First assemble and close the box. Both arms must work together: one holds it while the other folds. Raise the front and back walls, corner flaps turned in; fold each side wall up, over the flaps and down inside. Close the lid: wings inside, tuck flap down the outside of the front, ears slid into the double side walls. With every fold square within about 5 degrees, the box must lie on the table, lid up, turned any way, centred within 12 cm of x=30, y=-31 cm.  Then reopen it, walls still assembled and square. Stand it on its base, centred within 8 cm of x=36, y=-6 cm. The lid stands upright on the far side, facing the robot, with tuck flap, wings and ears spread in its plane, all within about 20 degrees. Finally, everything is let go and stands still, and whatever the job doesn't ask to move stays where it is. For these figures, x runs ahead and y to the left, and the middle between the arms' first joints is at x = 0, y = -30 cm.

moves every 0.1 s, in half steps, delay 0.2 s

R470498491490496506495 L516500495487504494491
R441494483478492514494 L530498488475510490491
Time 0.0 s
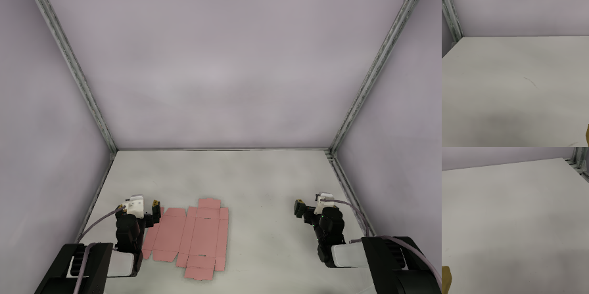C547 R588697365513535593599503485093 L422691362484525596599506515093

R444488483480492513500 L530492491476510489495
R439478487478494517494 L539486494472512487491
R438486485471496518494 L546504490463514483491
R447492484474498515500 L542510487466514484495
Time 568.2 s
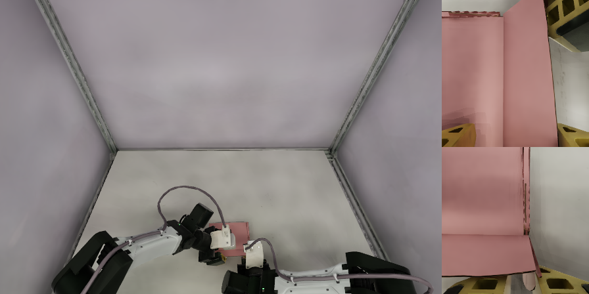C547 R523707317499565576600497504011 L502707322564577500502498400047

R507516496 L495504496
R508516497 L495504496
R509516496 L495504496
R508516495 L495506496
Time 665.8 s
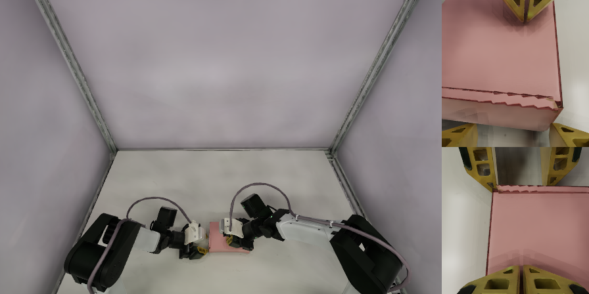C547 R504706330435576499499500600000 L486714331586551507510497401045

R534554476486504478500 L498500494
R534554476486504478500 L498500494
R534554476486502478500 L500500493
R534554476486502478500 L500500493
R534554476486504478500 L500500493
R534554476486504478500 L500500493
R534554476486502478500 L500500493
R534554476486504478500 L500500493
R534554476486504478500 L500500493
R534554476486504478500 L500500493
R534554476486502478500 L500500493
R534554476486504478500 L500502493
R534554476486502478500 L500502493
R534554476486502478500 L500504493
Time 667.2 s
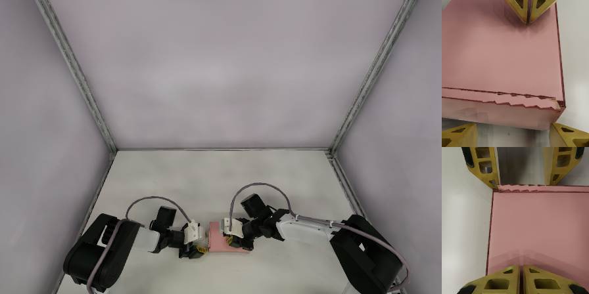C547 R504706330434576499499500600000 L486713331586551507510498401045

R534554476486504478500 L500504493
R534554476486504478500 L501504494
R534554476486504478500 L501504494
R534554476486502478500 L503504493
R534554476486504478500 L503504493
R534554476486504478500 L504504495
R534554476486502478500 L504504495
R534554476486502478500 L504504495
R534554476486504478500 L505504497
R534554476486504478500 L507504496
R534554476486502478500 L507504496
R534554476486502478500 L507504496
R534554476486504478500 L506504498
R534554476486504478500 L506504498
R534554476486504478500 L504504500
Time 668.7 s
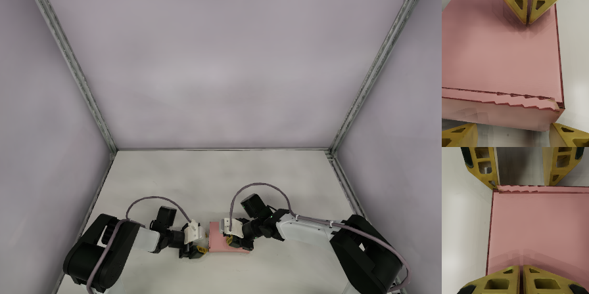C547 R504706330434576499499500600000 L486713331586551507510497401045

R534554476486502478500 L504504500
R534554476486502478500 L504502500
R534554476486504478500 L504504500
R534554476486504478500 L504502500
R534554476486502478500 L504502500
R534554476486502478500 L504504500
R534554476486502478500 L504504500
R534554476486502478500 L504504500
R534554476486502478500 L504502500
R534554476486504478500 L504502500
R534554476486502478500 L503502501
R534554476486502478500 L503502501
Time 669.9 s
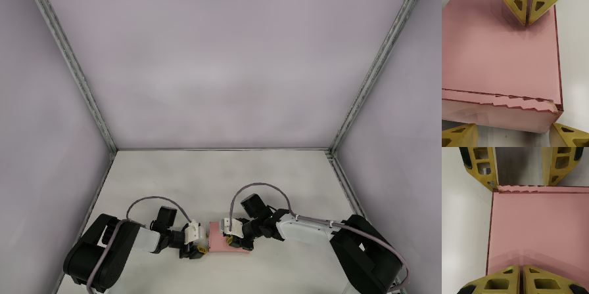C547 R504706330434576499499500600000 L486713331586551507510496401045

R534554476486504478500 L504504500
R534554476486504478500 L504502500
R534554476486502478500 L503504501
R534554476486502478500 L503502501
R534554476486502478500 L504502500
R534554476486504478500 L503502501
R534554476486504478500 L503502501
R534554476486502478500 L503504501
R534554476486502478500 L504502500
R534554476486504478500 L504502500
R534554476486504478500 L506502498
R534554476486502478500 L506502498
R534554476486502478500 L506502498
R534554476486502478500 L508502497
R534554476486504478500 L507502496
R534554476486504478500 L507500496
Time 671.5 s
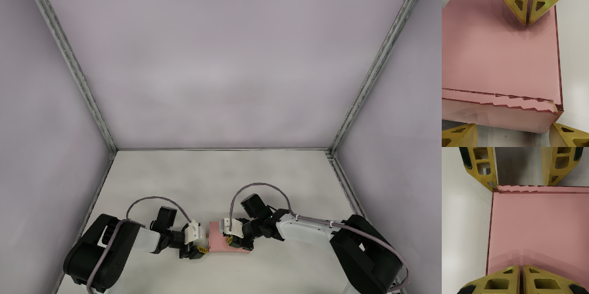C547 R504706330434576499499500600000 L486713331586550507511496401045

R534554476486502478500 L507500493
R534554476486502478500 L507500493
R534554476486504478500 L506500491
R534554476486504478500 L508498490
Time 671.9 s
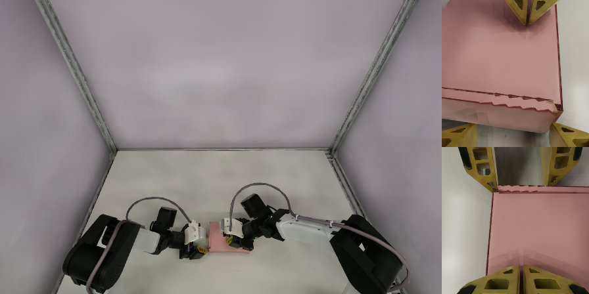C547 R504706330434576499499500600000 L486714331586551508511496401045

R534554476486502478500 L507498488
R534554476486502478500 L507496488
R534554476486504478500 L507494488
R534554476486504478500 L507494493
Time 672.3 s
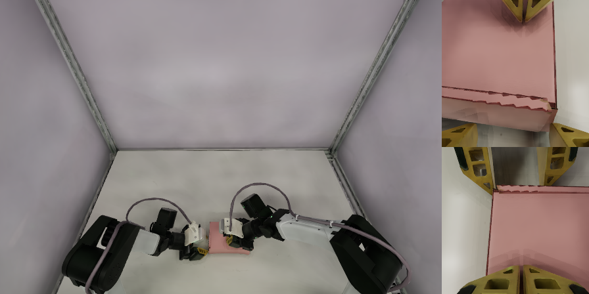C547 R504706330434576499499500600000 L486714330585551508512496401045

R534554476486502478500 L508494495
R534554476486502478500 L508494497
R534554476486502478500 L508494497
R534554476486504478500 L508494497
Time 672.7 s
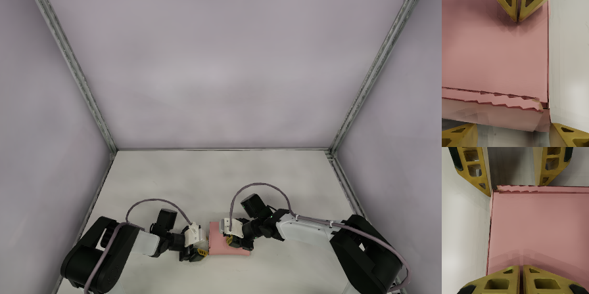C547 R504706330434576499499500600000 L486714329585552508511496401045

R534554476486504478500 L506494498
R534554476486504478500 L508494497
R534554476486502478500 L508494497
R534554476486502478500 L508494497
R534554476486504478500 L506494498
R534554476486504478500 L508494497
R534554476486502478500 L502496499
R534554476486502478500 L497498499
R534554476486502478500 L494500499
R534554476486504478500 L491500501
R534554476486504478500 L492500503
R534554476486504478500 L493502507
R534554476486504478500 L495502508
R534554476486502478500 L497502509
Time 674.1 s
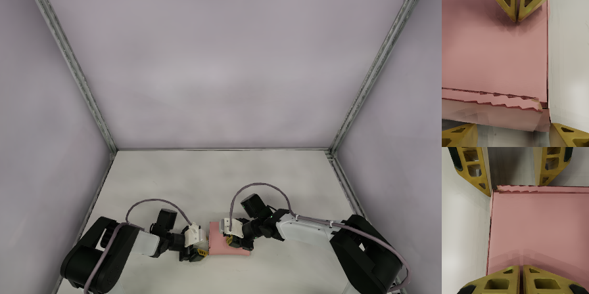C547 R504706330434576499499500600000 L486714329585552508511497401045

R534554476486502478500 L497502509
R534554476486502478500 L497502509
R534554476486504478500 L497502509
R534554476486504478500 L497502509
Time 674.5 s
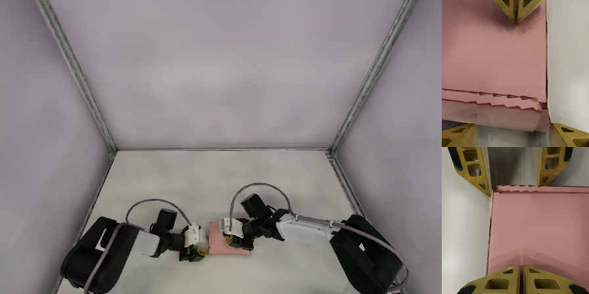C547 R504706330434576499499500600000 L486714329585552508510498401045

R534554476486504478500 L497502507
R534554476486502478500 L497504499
R534554476486504478500 L496504498
R534554476486502478500 L496504498
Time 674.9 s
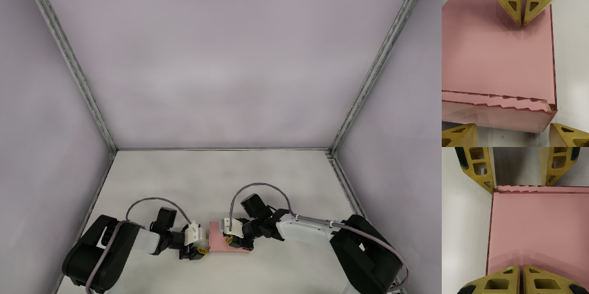C547 R504706330434576499499500600000 L486713330586550507510498400045

R534554476486504478500 L497506499
R534554476486502478500 L497506499
R534554476486502478500 L497506499
R534554476486504478500 L497506499
R534554476486504478500 L497506499
R534554476486504478500 L497506499
R534554476486502478500 L497506499
R534554476486502478500 L497504499
R534554476486504478500 L496504498
R534554476486504478500 L496504498
R534554476486504478500 L497504499
R534554476486502478500 L497504499
R534554476486502478500 L497504499
R534554476486504478500 L497504499
R534554476486502478500 L497504499
R534554476486504478500 L497504499
R534554476486504478500 L497504499
